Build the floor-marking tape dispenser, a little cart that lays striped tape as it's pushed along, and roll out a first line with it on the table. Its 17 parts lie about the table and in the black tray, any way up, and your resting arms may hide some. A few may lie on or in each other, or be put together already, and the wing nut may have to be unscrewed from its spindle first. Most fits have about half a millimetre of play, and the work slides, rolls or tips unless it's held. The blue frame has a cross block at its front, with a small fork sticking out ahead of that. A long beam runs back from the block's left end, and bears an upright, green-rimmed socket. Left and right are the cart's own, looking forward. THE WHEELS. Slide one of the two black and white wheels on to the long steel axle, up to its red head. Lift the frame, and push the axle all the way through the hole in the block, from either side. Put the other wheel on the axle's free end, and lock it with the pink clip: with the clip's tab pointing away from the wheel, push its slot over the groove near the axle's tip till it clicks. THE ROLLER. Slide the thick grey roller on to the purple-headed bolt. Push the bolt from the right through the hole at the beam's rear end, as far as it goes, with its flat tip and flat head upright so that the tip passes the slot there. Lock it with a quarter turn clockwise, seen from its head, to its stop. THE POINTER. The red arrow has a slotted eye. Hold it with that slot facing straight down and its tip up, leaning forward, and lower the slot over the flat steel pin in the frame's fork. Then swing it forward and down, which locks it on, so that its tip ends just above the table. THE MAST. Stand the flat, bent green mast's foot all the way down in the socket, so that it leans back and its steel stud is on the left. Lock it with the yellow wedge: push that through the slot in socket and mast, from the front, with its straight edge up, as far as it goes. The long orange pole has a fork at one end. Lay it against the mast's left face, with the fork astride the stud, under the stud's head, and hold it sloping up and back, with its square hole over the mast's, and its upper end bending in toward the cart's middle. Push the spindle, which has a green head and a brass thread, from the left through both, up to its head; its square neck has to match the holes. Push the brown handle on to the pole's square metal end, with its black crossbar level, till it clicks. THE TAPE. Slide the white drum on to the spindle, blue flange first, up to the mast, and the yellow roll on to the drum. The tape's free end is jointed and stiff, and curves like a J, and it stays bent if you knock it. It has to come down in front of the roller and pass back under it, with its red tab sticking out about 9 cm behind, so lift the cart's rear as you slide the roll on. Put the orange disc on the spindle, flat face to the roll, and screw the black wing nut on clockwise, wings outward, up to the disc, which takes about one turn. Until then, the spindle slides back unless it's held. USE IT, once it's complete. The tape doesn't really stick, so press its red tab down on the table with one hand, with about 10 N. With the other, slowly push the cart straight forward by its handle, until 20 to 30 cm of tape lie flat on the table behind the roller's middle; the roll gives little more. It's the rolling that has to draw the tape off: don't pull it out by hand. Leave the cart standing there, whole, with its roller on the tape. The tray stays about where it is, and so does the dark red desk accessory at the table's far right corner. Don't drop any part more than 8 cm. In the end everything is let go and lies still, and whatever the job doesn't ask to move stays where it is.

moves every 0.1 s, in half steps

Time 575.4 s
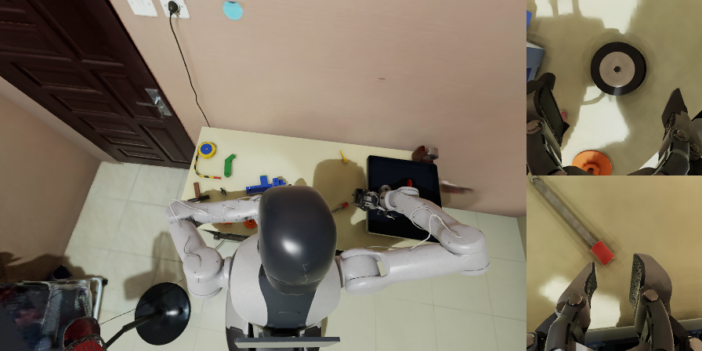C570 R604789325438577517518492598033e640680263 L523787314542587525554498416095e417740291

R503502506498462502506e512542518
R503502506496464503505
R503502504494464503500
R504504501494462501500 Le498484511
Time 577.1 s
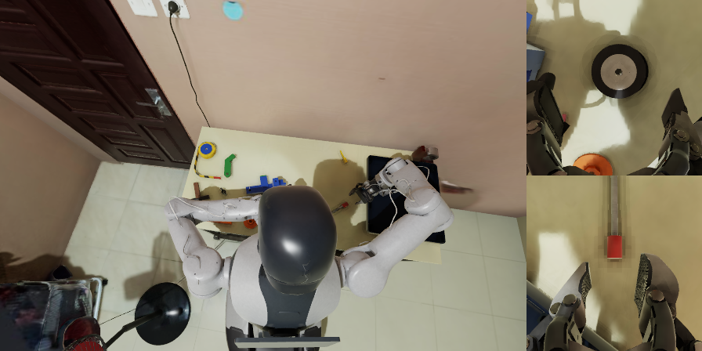C570 R605790325441573467451499587044e627689292 L523788314543587526554499416095e417736293

R484538489 L510544500
R488532492 L510534500
R489528496 L509530502
R491526494500498502500 L506528501
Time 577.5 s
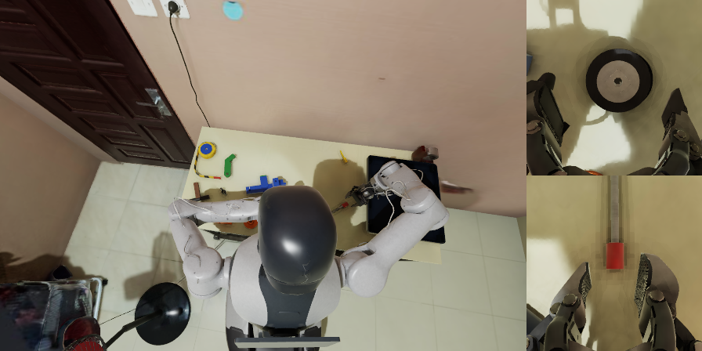C570 R602798323440572466450500587044e627693294 L525796315542587526554499416095e419739292

R493518495 L506520499
R495516497 L506516501
R496514499 L506514501
R496512499 L504514501
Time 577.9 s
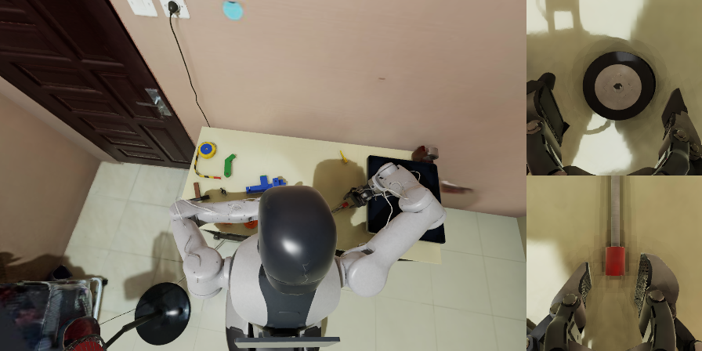C570 R601801322440572465450500586044e627695295 L526799315542587526554499416095e420740292

R498510498 L504514499
R498512498 L504514501
R496512499 L504512501
R496510499 L504510501
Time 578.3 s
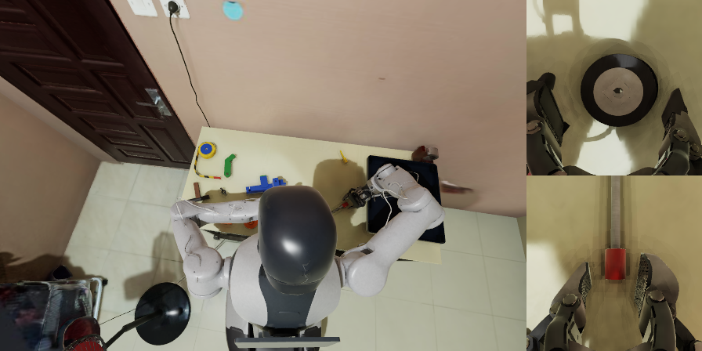C570 R600803322440572465450500586044e626696295 L526801315542587526554499416095e420741292

R498506498500500500460 L504508499500500500460
R500502500500502500460 L502504500500500500460
R500500502500502498469 L502502500500500500460
R500500502500500498481 L502500500500500500460
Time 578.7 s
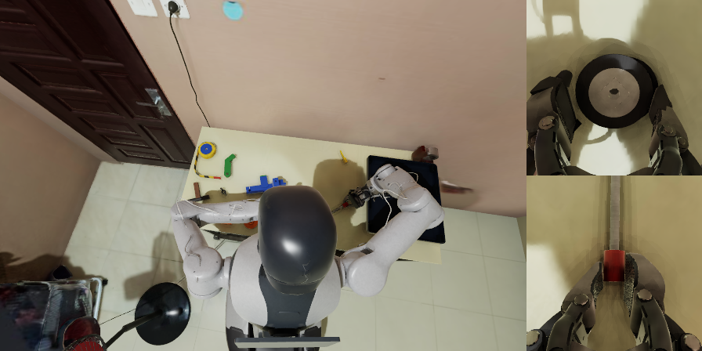C570 R600803322440572465450500587020e626696295 L526801315542587526554499416070e420742292

R500500502500500500481 L502500500500500500460
R500500500500500500481 L502500500500500500460
R500502500
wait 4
R500466502 L498468502
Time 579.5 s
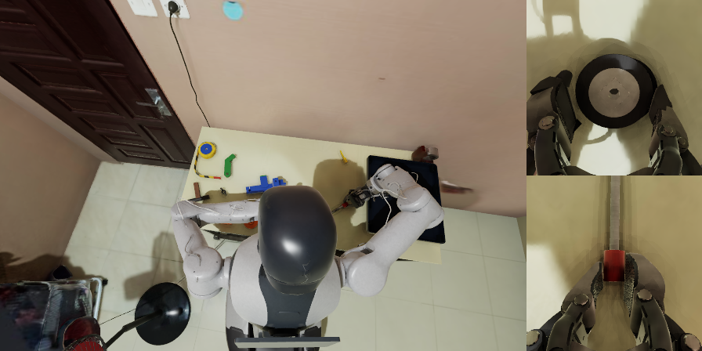C570 R600803321440572465450501587020e627696295 L526801315542587525554498416070e420741291

R498434502 L498434502500500498490
R476428521511508506490 L477432508493498485490
R455442531518516509490 L451454511487496476490
R467466519512512508490 L455482511491494485490
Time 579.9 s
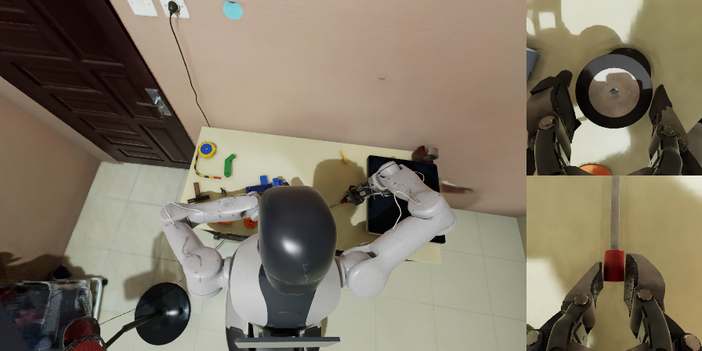C570 R595792325436572473455494589020e630688289 L521791316550584521554488417070e411738287

R461476522512512510490 L454492507489494484490
R447482531516518511490 L444494505483496475490
R433478535521518512490 L430496518480490471490e429484416
R433478533523516512490e514492477 L439492520480488469490e445486425
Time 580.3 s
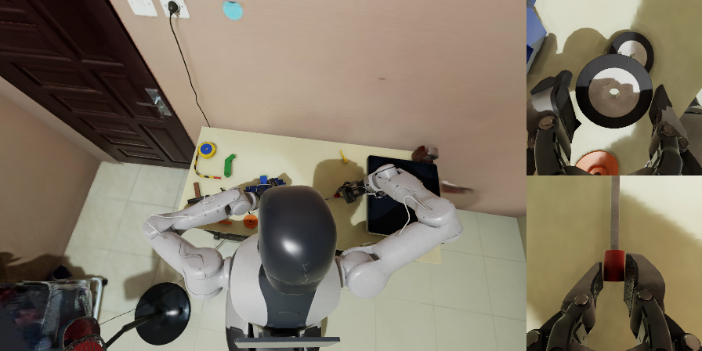C570 R585789331430570490467480592020e633687284 L512788317565575512552468421070e400735275

R431476534523510512490e506492487 L455488521482486469490
R435478531522504510490 L468484524482486469490
R433480531524498508490 L478482523483486467490
R433482531525494505490 L477482527484482468490
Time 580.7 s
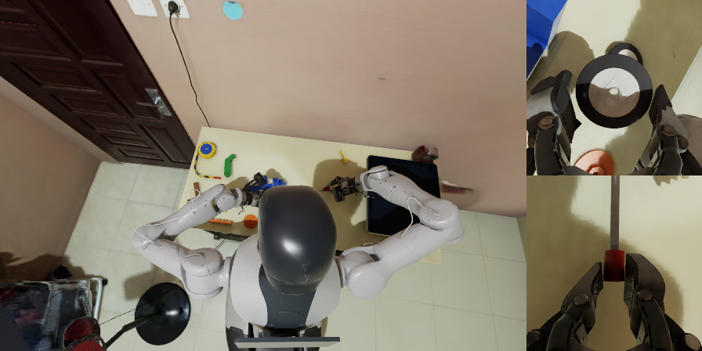C570 R572786338426567503470463588020e634687283 L507784321581558511548446431070e394733266

R432482529525492503490 L476482525484482470490
R432482527525490503490 L477480527486482468490
R434480529523492504490 L473480530486480468490
R437478531519494504490 L471482530486478470490
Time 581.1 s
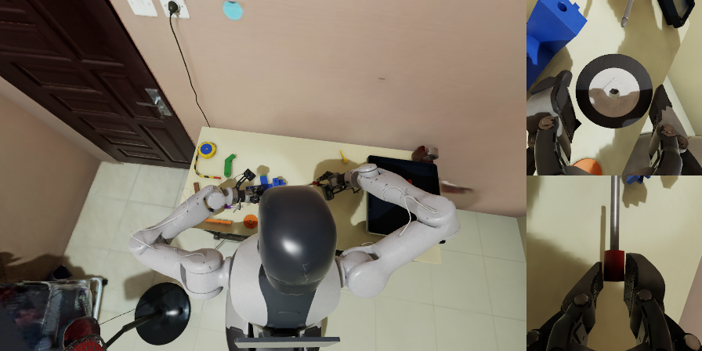C570 R559782345424564511467447578020e631686286 L503779327591539517541429443070e392732261

R437472532518496507490e478490525 L469482530486478472490
R439470532518498507490e478490525 L467482529486478472490
R443468531514502508490 L465484531488476472490
R445462533510504510490 L465484531491476473490e497506474
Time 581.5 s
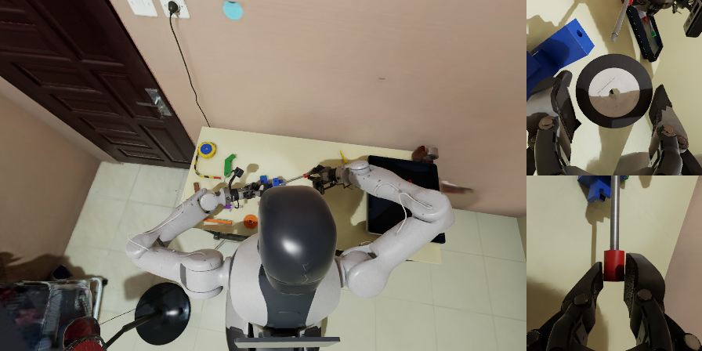C570 R547776352420558519471437572020e628685290 L497774333593521529533416456070e391732257

R463474521507502507490 L475492519493484485490
R466472523507504507490 L481494516495486487490
R457464531508508509490 L479488518495484485490
R448456535509508513490 L476490521495482483490
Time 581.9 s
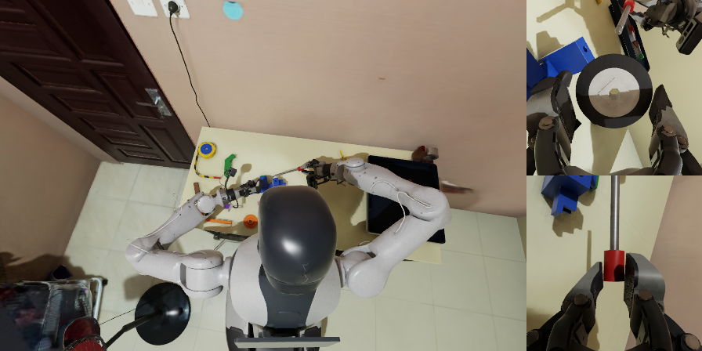C570 R541770358419553525477432570020e626685292 L494772336592513537528412462070e391733255

R463472521506504509490 L482494514496488489490
R485490507 L487494517495484485490
L487484529494476479490
L496484531493470475490
